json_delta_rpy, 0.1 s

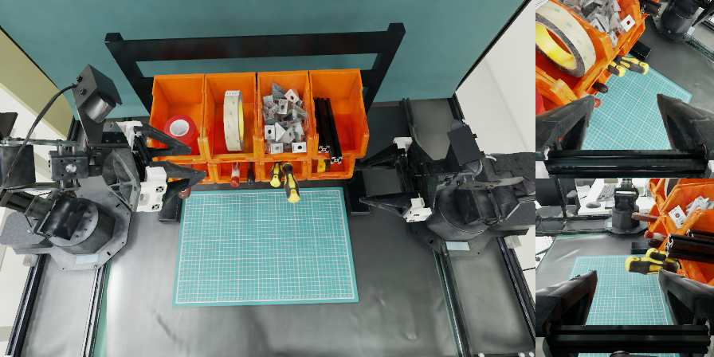R 1 -183 267, 0 99 -13, 100 -1 -2, 60. L 5 121 362, 28 -77 -57, -83 -49 25, 61. Camera -210 -4 758, 42 0 -91, -3 -100 -2

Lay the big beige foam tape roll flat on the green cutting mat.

{"left": {"position": {"x": 4.2, "y": -4.2, "z": 2.5}, "rotation": {"roll": 1.2, "pitch": -0.1, "yaw": 4.0}}}
